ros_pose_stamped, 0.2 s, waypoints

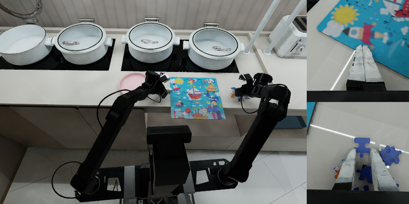R 464 -500 12, 67 12 -74, 17 -98 0, 26. L 490 -102 15, 36 -79 -50, -91 -41 -1, 0. Camera -113 44 809, 54 -4 -84, -6 -100 0
right_pose: {position: {x: 0.4637, y: -0.5002, z: 0.0121}, orientation: {x: -0.928, y: -0.081, z: -0.362, w: 0.032}}
right_gripper: {position: 0.0257}
left_pose: {position: {x: 0.4895, y: -0.1018, z: 0.0145}, orientation: {x: 0.726, y: -0.472, z: 0.421, w: 0.268}}
left_gripper: {position: 0.0000}

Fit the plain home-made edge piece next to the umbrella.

right_pose: {position: {x: 0.4635, y: -0.5002, z: 0.0249}, orientation: {x: -0.926, y: -0.080, z: -0.367, w: 0.027}}
right_gripper: {position: 0.0193}
left_pose: {position: {x: 0.4895, y: -0.1018, z: 0.0145}, orientation: {x: 0.731, y: -0.471, z: 0.416, w: 0.266}}
